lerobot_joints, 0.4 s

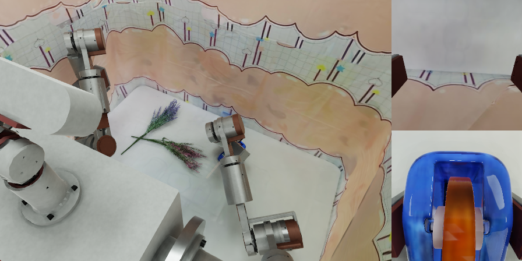R joints 135 -101 -124 -70 -10 95 55, 557 -117 24, 49 -21 -85, -39 -92 0, 54. L joints 42 108 64 99 -135 133 129, 394 409 158, -2 0 -100, -100 -1 2, 84. Camera -35 -224 920, 54 27 -80, 45 -89 0
{"right_j1.pos": 134.9, "right_j2.pos": -101.0, "right_j3.pos": -123.6, "right_j4.pos": -69.6, "right_j5.pos": -10.3, "right_j6.pos": 95.2, "right_j7.pos": 54.8, "right_grip.pos": 64, "left_j1.pos": 41.7, "left_j2.pos": 107.6, "left_j3.pos": 63.5, "left_j4.pos": 99.0, "left_j5.pos": -135.3, "left_j6.pos": 133.0, "left_j7.pos": 129.3, "left_grip.pos": 100}

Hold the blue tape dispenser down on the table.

{"right_j1.pos": 136.2, "right_j2.pos": -100.5, "right_j3.pos": -126.6, "right_j4.pos": -68.9, "right_j5.pos": -8.0, "right_j6.pos": 95.5, "right_j7.pos": 57.2, "right_grip.pos": 15, "left_j1.pos": 42.2, "left_j2.pos": 108.2, "left_j3.pos": 65.4, "left_j4.pos": 98.8, "left_j5.pos": -136.1, "left_j6.pos": 133.7, "left_j7.pos": 127.1, "left_grip.pos": 100}
